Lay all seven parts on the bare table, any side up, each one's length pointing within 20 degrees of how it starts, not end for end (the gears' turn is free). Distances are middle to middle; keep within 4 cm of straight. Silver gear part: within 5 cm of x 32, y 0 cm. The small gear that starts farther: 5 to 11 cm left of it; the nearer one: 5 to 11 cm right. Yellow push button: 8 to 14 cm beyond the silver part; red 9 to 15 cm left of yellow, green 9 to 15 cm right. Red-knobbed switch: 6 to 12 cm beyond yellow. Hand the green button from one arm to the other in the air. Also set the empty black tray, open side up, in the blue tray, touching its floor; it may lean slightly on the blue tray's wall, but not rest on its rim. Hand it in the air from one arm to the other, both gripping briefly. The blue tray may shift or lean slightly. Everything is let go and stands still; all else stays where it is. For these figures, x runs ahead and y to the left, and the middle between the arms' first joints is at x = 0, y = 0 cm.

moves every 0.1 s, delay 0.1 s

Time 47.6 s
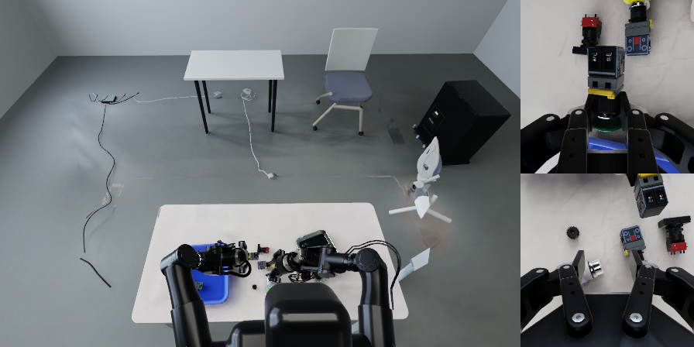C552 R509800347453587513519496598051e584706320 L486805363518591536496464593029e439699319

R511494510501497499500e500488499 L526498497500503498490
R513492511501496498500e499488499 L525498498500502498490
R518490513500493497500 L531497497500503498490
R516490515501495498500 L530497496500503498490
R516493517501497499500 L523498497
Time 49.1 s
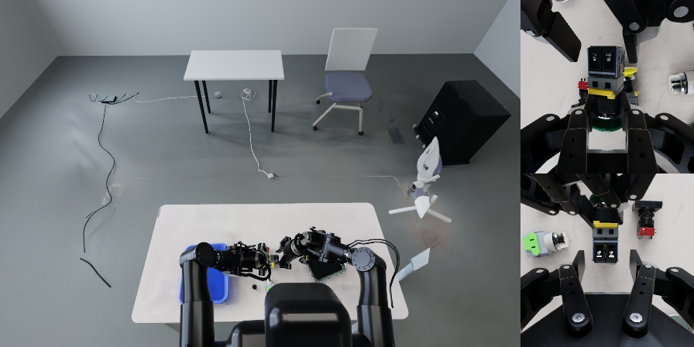C552 R517801359456590508507494600051e581705320 L506803360525590535501464593029e450700322

R493505500
R493505500
R493505500
R495503499
R497500499
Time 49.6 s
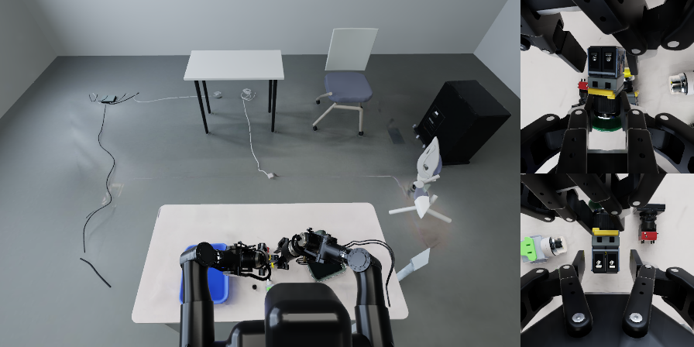C552 R515804359456590508507494600051e579708320 L506803360525590535500464593029e451700322

R497499500
R497499500
R498499500
R498499499
R498500499
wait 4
R500500500500500500460
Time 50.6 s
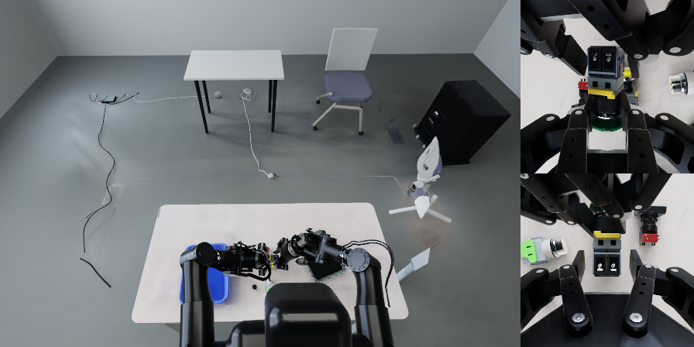C552 R515803359456589508507494600051e579708320 L506803360525590535500464593029e451700322

R500500500500500500460
R500500500500500500461
R500500501500500500473
R500500501500500500473
R500500500500500500473
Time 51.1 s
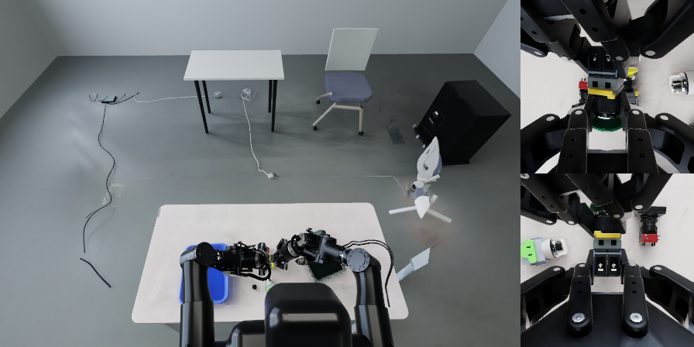C552 R514803359456589508507494600027e579708320 L506803360525590535500463593029e451700322

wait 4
L500500499500500500522
L500500499500500500522
L500500500500500500519
L499500501500500500505
hold
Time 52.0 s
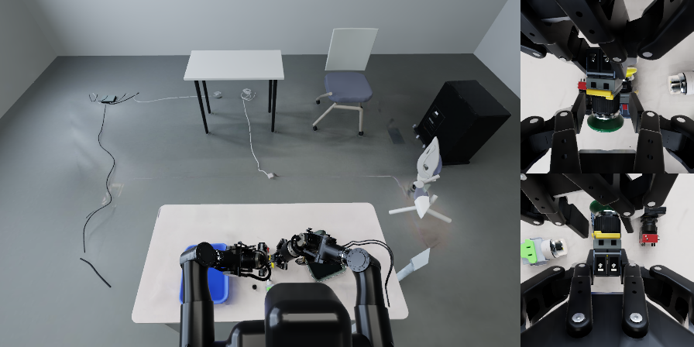C552 R514803359456589508507494600027e579708320 L506803360525590535500464593049e450699322

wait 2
L493488495
L487476489
L490479491
L483489491499499502500
L472496487498499503500
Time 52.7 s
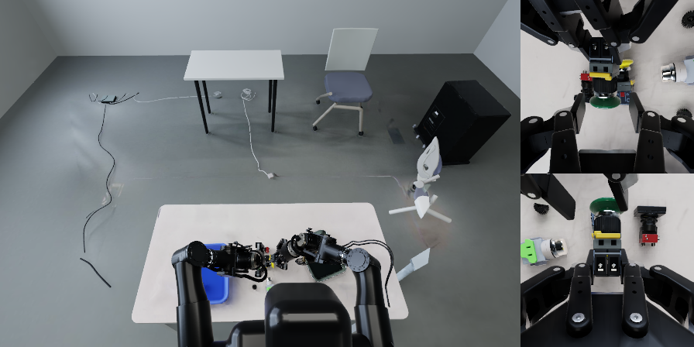C552 R514803359456589508507494600027e579708320 L501797356524591535501464593050e445693320

L465497486498499503500
L464501487498499503500e486486492
L465505488498500503500e488489493
L464507489498500504500
L478504493498499502500
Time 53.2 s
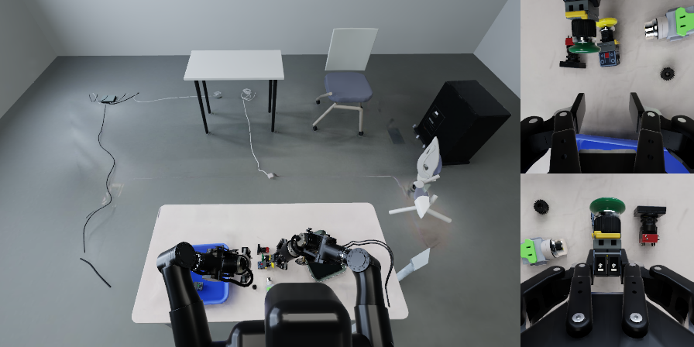C552 R514803359456589508507494600027e579708320 L483798350518593532502467594050e437688316

L479504492498499502500
L472506490498500503500
L464509487497499504500
L479505492
R510501500500499501490 L479505491498500501500
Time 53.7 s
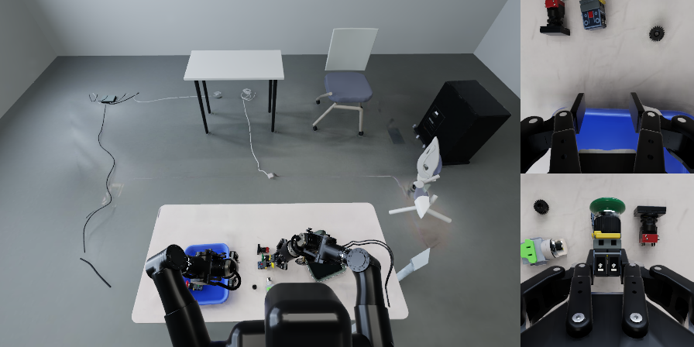C552 R514803359456589508507494600027e580708320 L471800346513595529502470595050e431687313

R519502500501498502490 L472507489498500502500
R527504501501498502490 L463509487497498504500
R517503501 L479505491
R521504501501499501490 L478505491498500502500e487502493
R528504500502497503490 L472507489498500502500e483502490
